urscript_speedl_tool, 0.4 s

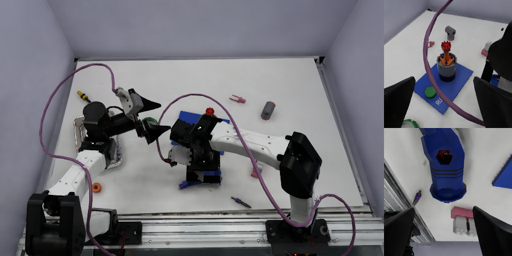R 77 868 335, 2 100 -4, 4 4 100, 86. L -90 725 457, 92 -1 40, 40 0 -92, 85. Camera 969, 0 87 50, 100 -1 0

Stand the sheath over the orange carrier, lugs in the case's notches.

speedl(in_tool([0.031, 0.001, 0.017, -0.05, -0.05, -0.04]), a=5) # right
rq_move(1) # right
speedl(in_tool([0.000, 0.000, 0.000, 0.00, 0.00, 0.00]), a=5) # left
rq_move(1) # left
